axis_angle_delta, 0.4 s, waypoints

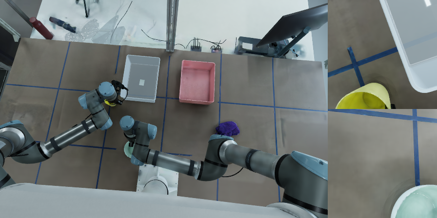R 264 178 46, -20 1 -98, -98 4 20, 4. L 517 331 75, 5 12 -99, -37 -92 -13, 5. Camera 174 -28 1313, 24 1 -97, 6 -100 0

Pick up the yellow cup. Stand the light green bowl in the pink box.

right position: 0.2 -0.4 6.7; rotation: -0.31 0.05 0.95 0.7; gripper: 0.0
left position: -0.1 0.0 5.5; rotation: 0.19 0.33 -0.92 0.1; gripper: 0.0
